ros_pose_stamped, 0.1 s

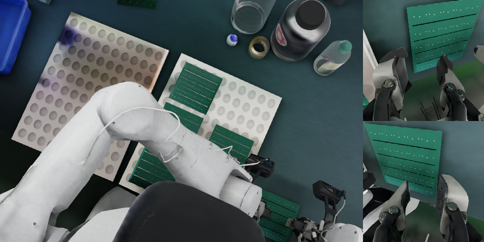R 221 -287 46, 0 37 -93, 1 -93 -37, 35. L 219 -182 46, 1 -38 -92, 1 -92 38, 36. Camera 181 18 1255, 14 6 -99, 41 -91 0
right_pose: {position: {x: 0.2208, y: -0.2873, z: 0.0456}, orientation: {x: -0.982, y: -0.003, z: 0.000, w: 0.187}}
right_gripper: {position: 0.0352}
left_pose: {position: {x: 0.2189, y: -0.1820, z: 0.0461}, orientation: {x: 0.981, y: 0.005, z: 0.004, w: 0.194}}
left_gripper: {position: 0.0357}

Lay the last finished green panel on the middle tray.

right_pose: {position: {x: 0.2211, y: -0.2877, z: 0.0404}, orientation: {x: -0.982, y: -0.003, z: 0.000, w: 0.186}}
right_gripper: {position: 0.0350}
left_pose: {position: {x: 0.2190, y: -0.1829, z: 0.0406}, orientation: {x: 0.981, y: 0.005, z: 0.004, w: 0.193}}
left_gripper: {position: 0.0351}
